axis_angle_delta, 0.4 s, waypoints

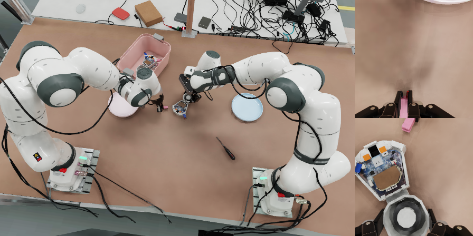R 451 -45 17, -16 27 -95, 84 54 1, 66. L 363 104 25, 4 -16 -99, 98 21 0, 14. Camera -184 -28 1122, 41 3 -91, 10 -99 2

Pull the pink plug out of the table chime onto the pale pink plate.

right position: -0.2 -0.4 0.1; rotation: -0.40 0.91 -0.13 0.4; gripper: 2.6
left position: -2.0 2.6 3.9; rotation: 0.03 0.01 -1.00 22.8; gripper: 0.0
